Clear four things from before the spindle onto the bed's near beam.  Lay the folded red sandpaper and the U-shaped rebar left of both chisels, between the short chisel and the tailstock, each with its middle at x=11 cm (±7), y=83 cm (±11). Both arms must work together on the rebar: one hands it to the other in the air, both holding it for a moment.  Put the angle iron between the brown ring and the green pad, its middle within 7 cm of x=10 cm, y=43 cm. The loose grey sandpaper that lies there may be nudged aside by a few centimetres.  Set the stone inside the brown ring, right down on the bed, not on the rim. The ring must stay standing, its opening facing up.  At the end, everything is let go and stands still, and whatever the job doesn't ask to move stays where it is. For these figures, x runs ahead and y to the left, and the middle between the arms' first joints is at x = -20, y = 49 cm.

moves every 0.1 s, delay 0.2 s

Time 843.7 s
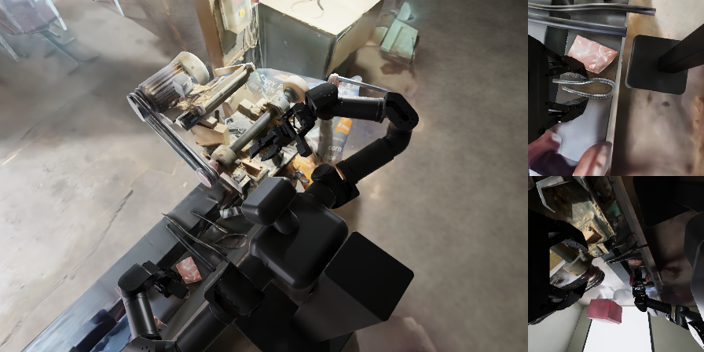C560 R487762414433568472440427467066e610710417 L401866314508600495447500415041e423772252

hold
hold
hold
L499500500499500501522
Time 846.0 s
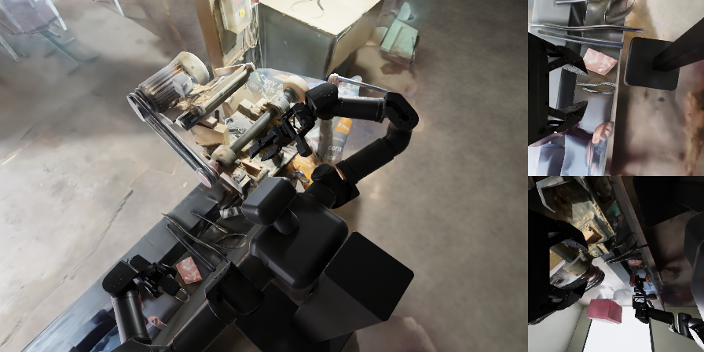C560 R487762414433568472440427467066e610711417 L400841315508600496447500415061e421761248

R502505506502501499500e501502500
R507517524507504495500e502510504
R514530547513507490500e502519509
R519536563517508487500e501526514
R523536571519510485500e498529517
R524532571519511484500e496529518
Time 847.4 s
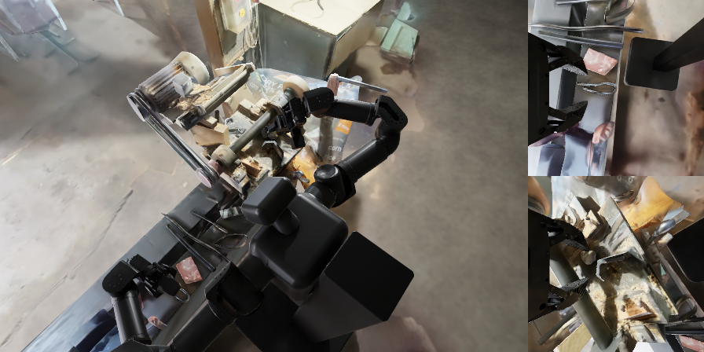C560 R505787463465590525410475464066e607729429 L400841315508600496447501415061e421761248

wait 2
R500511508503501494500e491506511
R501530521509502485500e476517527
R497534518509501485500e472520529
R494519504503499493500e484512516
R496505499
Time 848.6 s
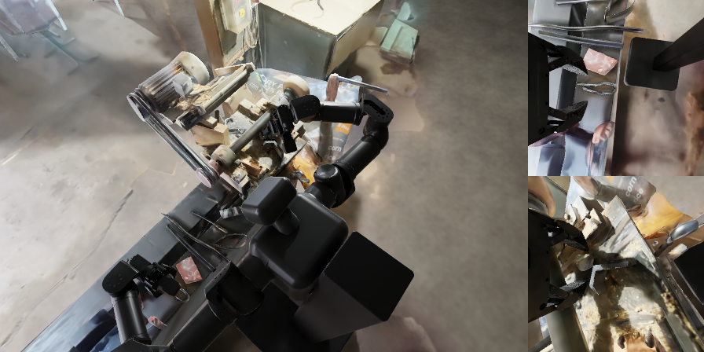C560 R505797470481592536407495464066e600734436 L400841315508600496447501415061e421761248

R500500500500500500460
R500500500500500500461
R500500500500500500462
R500500500500500500462
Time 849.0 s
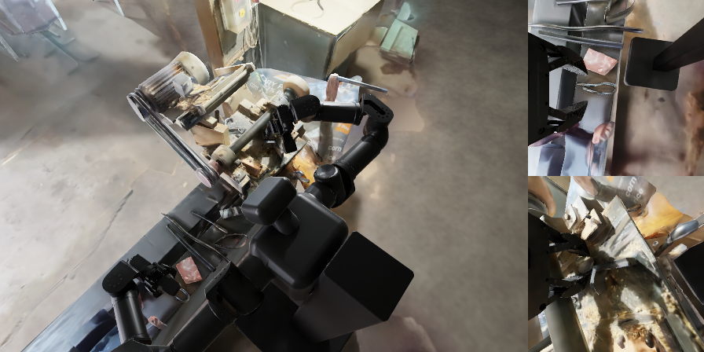C560 R505797470481592536407495464039e600734436 L400841315508600496447501415061e421761248

R498485494501501502490e502498498
R497460482503503503490e506496495
R498454479505503504490e507495494
R498473489504500503490e505497496
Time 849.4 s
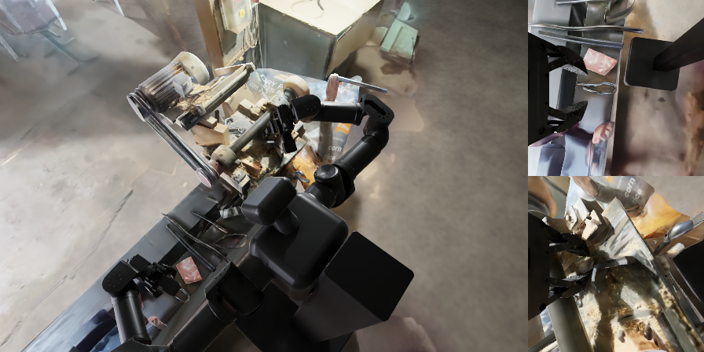C560 R505791467482591537406495467039e601733435 L400841315508600496447501415061e421761248

R500492498
hold
hold
hold
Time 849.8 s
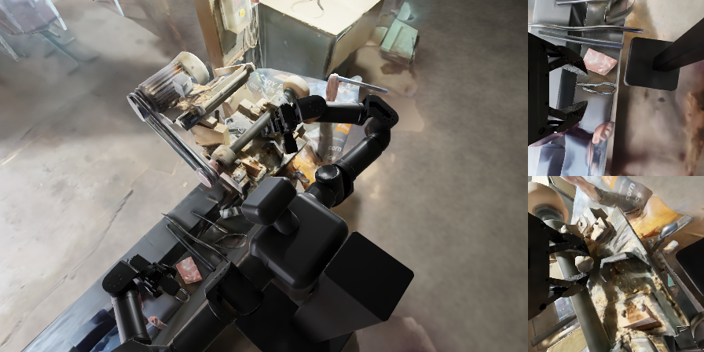C560 R505784464479589540406493466039e600733436 L400841315508600496447501415061e421761248

R487495485497498503490e494503505
R457486445491491508490e478509518
R437477399486483510490e458510531
R446472376486477507490e444503535
R472478387491478501490e443495529
R492488426497485498490e458492518
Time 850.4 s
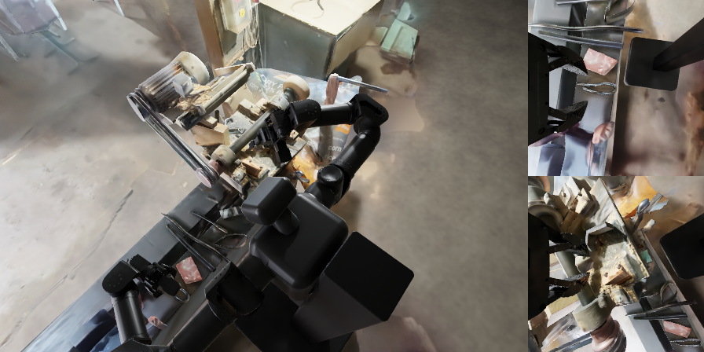C560 R486777428465592516415476453039e590735443 L400841315508600496447501415061e421761248

R498495469501492499490e481494507
R499498493
hold
hold
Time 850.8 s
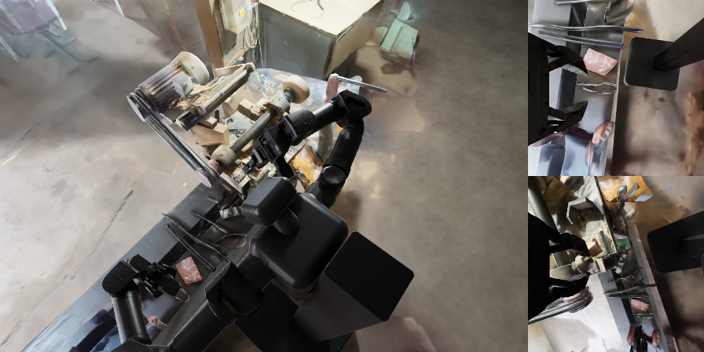C560 R484774410465593509421477443039e578733449 L400841315508600496447501415061e421761248

hold
R497503495497500500490e497501501
R487509484492500500490e487502504
R476518469485500499490e472503509
R467526455480501497490e458506511
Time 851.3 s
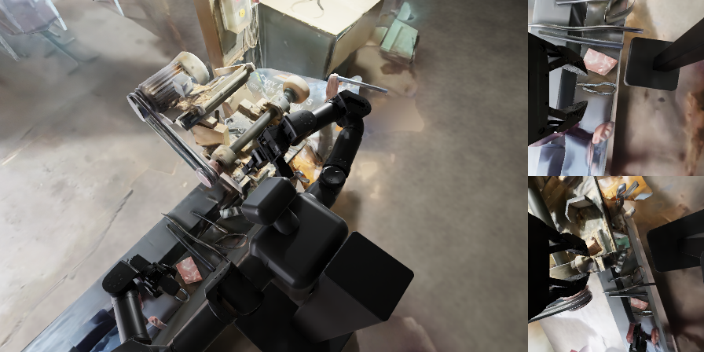C560 R482775407465593505421473444039e574734450 L400841315508600496447501415061e421761248

R462535447477503495490e446508510
R460546441477504494490e438511507
R463557441481507492490e431514501
R471569444486509489490e427516495
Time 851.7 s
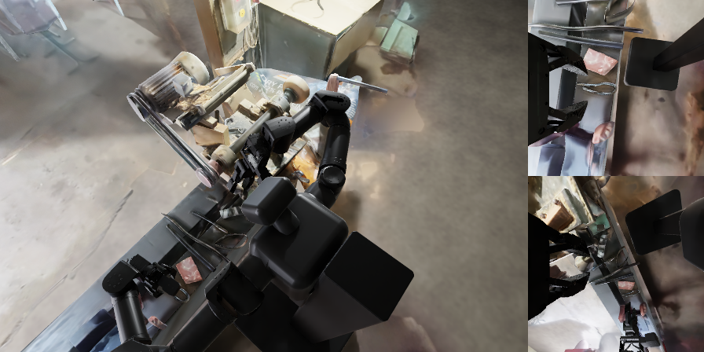C560 R465788387467591476418460460039e555737452 L400841315508600496447501415061e421761248

R479579450492509489490e427517487
R488585462499509490490e431517480
R498585474505508492490e437517475
R505579486510506495490e444516472
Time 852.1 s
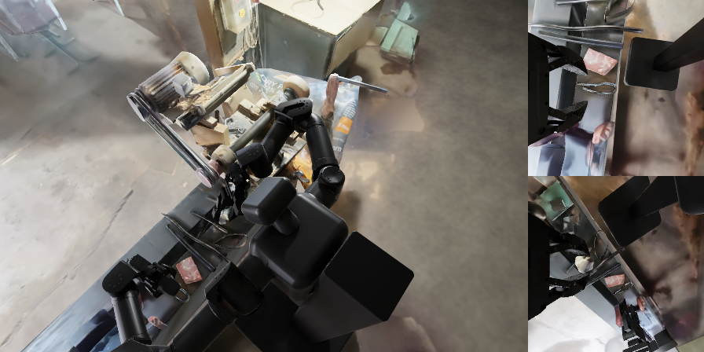C560 R454819368473591469408466479039e528743448 L400841315508600496447501415061e421761248

R509569495513503497490e452515471
R509555501513501499490e462512473
R508538504511499500490e473509479
R505522503507499500490e485505487
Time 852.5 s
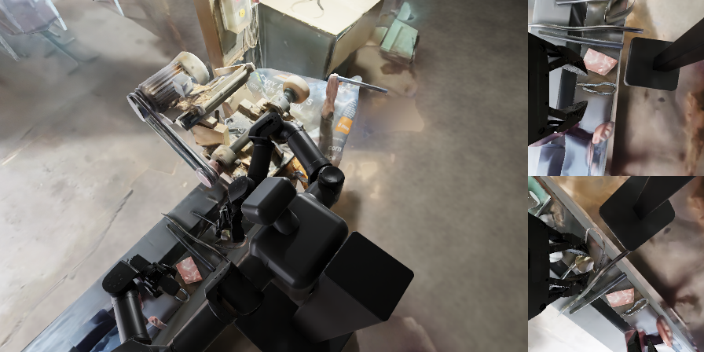C560 R455847367474596487406472482039e509748439 L400841315508600496447501415061e421761248

R501509501e494502495
R500502500
hold
hold
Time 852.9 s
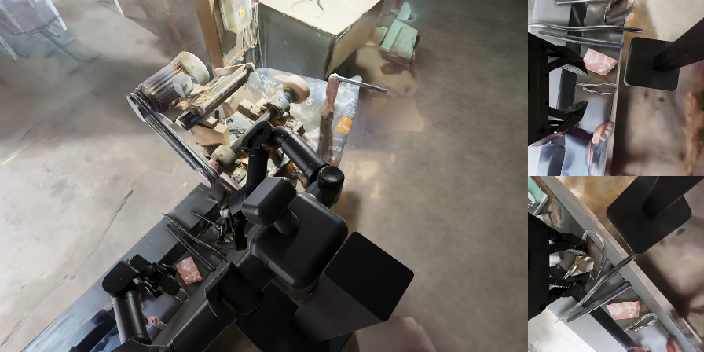C560 R456852367474596493406473479039e502751433 L400841315508600496447501415062e421761248

hold
R500514501503500498490e492508492
R498535501510500493490e478522473
R500539498511499492490e475526467
R501521493505499496490e487515481
R502507497
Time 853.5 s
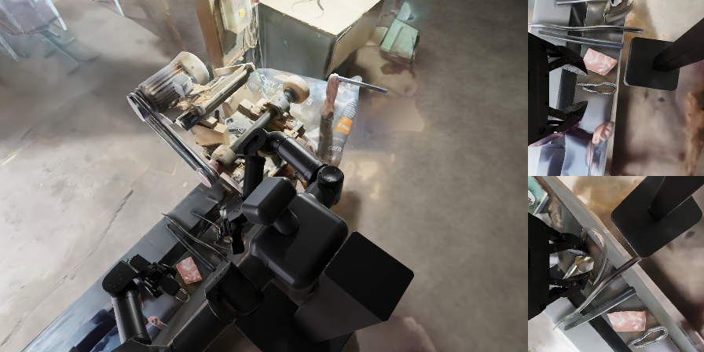C560 R455862368481598503404482477039e499754428 L400841315508600496447501415061e421761248

hold
hold
hold
R500500500500500500514
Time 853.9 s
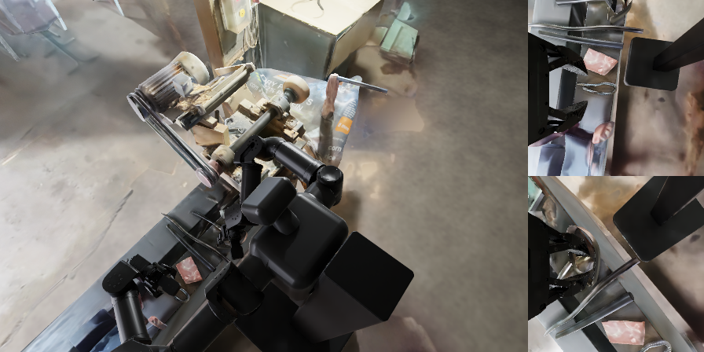C560 R456864368482598504404483476039e496757425 L400841315508600496447501415062e421761248

R500500500500500500508
R500500500500500500506
hold
hold
hold
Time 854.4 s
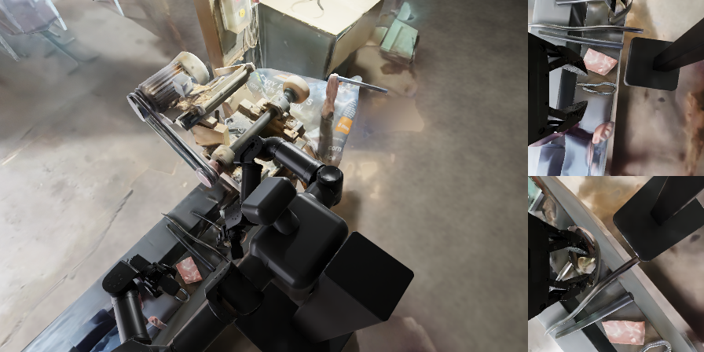C560 R456864368482598504404483476046e496757425 L400841315508600496447501415061e421761248

R499500503e502498503
R497500510e505495507
R496499514e506493509
R497499511e504495506
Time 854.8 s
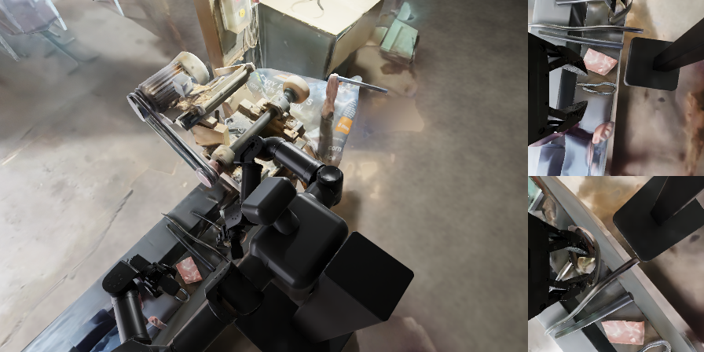C560 R455864368482598503404483476046e497757425 L400841315508600496447501415061e421761248

R499499505
R500500501
hold
hold
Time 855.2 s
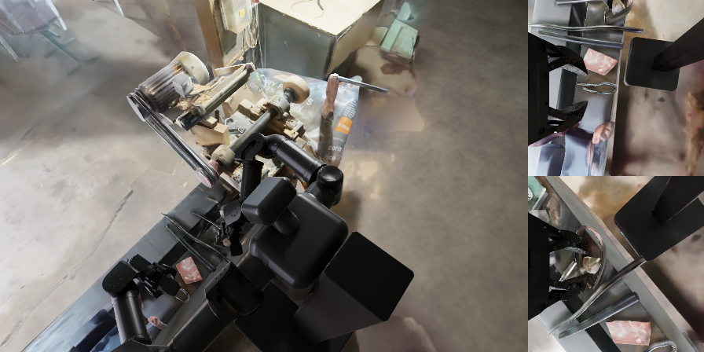C560 R455864371482598504404483477046e498756427 L400841315508600496447501415061e421761248

R501498500499500500500e503499503
R502493498496500499500e507497509
R503484495492500497500e513495515
R503474494490501496500e520493521
R502463495488501497500e527491526
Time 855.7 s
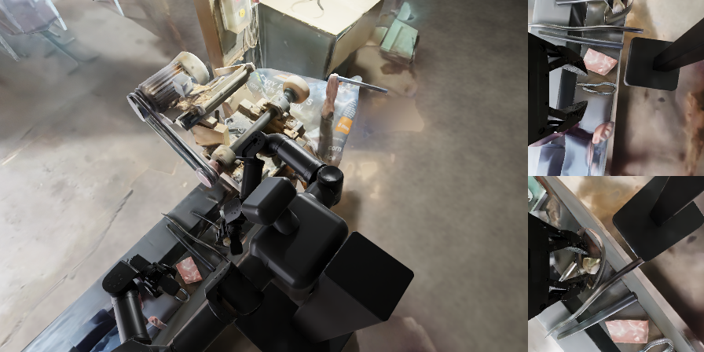C560 R456861369485599498404485477046e501755431 L400841315508600496447501415062e421761248

R502453496486499498500e535488530
R502443502486497499500e542486532
R503434510487496501500e549484531
R506428519490494504500e556483529
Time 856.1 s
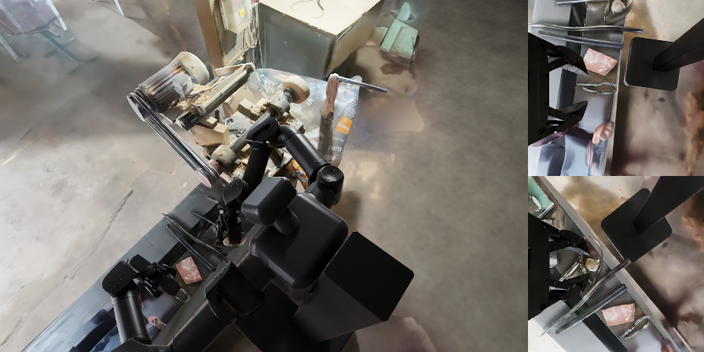C560 R459843367491597479404486476046e514750441 L400841315508600496447501415061e421761248

R512426527494492506500e561483525
R519427535499491508500e565483519
R526432542504490509500e568483513
R532439546509490509500e569483507
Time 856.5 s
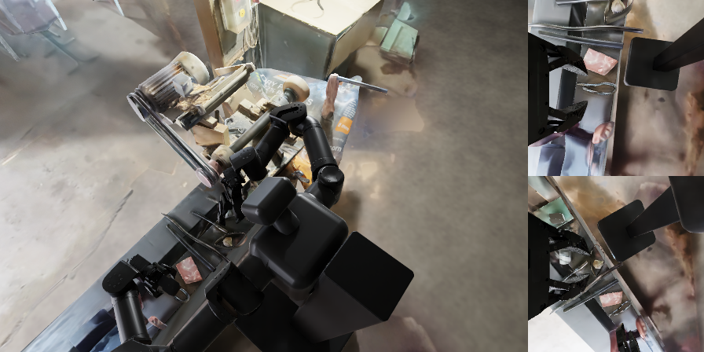C560 R465813376490594468409478465046e537744450 L400841315508600496447501415061e421761248

R536447549513492509500e567485500
R539455549516493508500e565487494
R540463548519494506500e560488490
R539469545520495505500e553490487
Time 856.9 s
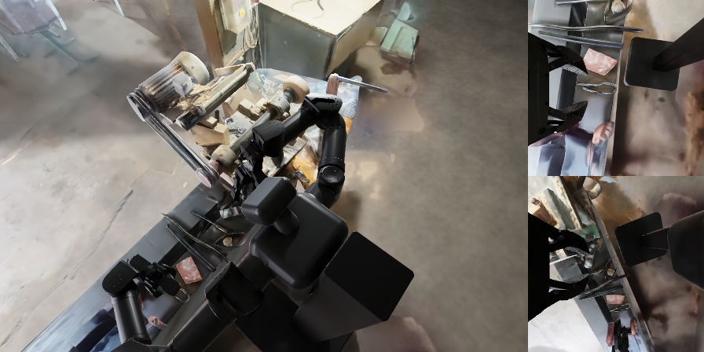C560 R481792395484597483418477448046e563738452 L400841315508600496447501415062e421761248

R535475539518497503500e546493485
R530481532516499502500e536495486
R523486523512500501500e527496488
R514492513507500501500e516498493
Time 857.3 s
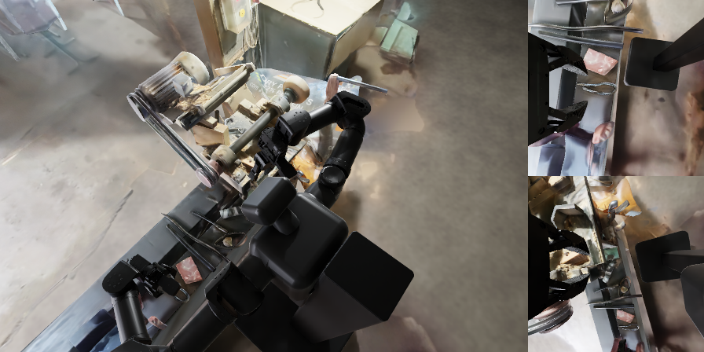C560 R496781411480598508422489438046e581735448 L400841315508600496447501415061e421761248

R505496505e506499497
hold
hold
hold
